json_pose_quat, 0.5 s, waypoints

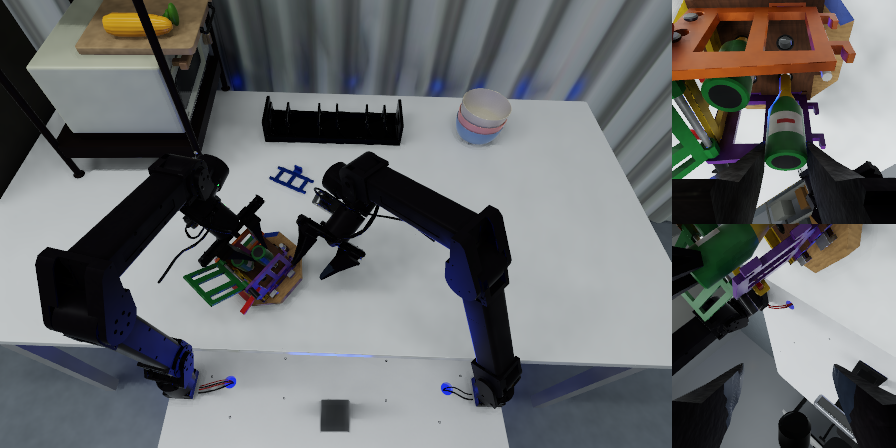R 190 56 160, -58 58 -58, -6 -74 -67, 69. L 228 169 153, -11 -53 -84, 72 -62 30, 32. Camera -171 4 853, 56 1 -83, 2 -100 1
{"right": {"position": [0.190, 0.056, 0.160], "rotation": [0.353, -0.884, -0.083, 0.295], "gripper": 0.069}, "left": {"position": [0.228, 0.169, 0.153], "rotation": [0.236, 0.887, 0.364, -0.157], "gripper": 0.032}}

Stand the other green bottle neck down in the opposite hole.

{"right": {"gripper": 0.070}, "left": {"position": [0.230, 0.168, 0.147], "rotation": [0.235, 0.887, 0.364, -0.158], "gripper": 0.000}}
